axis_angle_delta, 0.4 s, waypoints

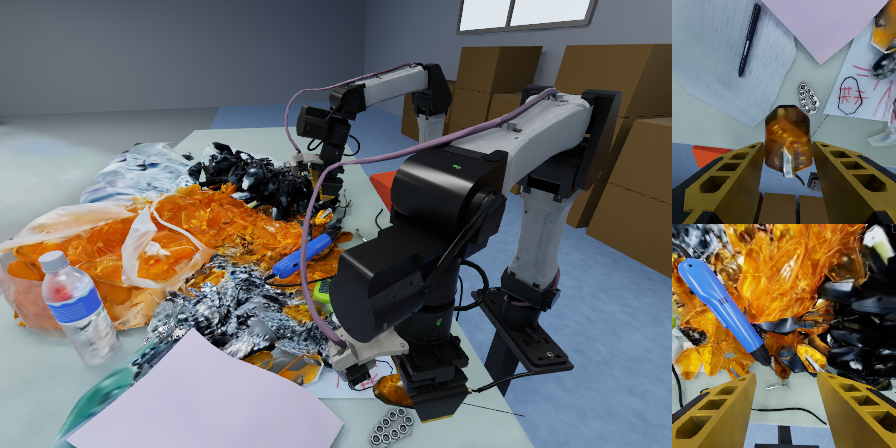R 364 -143 167, 29 -2 -96, 21 -97 8, 61. L 302 424 155, -1 9 -100, 8 -99 -9, 49. Camera 421 641 503, -11 -87 -49, -99 13 -1

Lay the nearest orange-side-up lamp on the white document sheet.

right position: -1.0 -2.3 -2.8; rotation: -0.53 0.36 0.77 16.0; gripper: 6.1
left position: -4.0 5.1 -2.5; rotation: 0.15 0.34 -0.93 17.4; gripper: 3.7
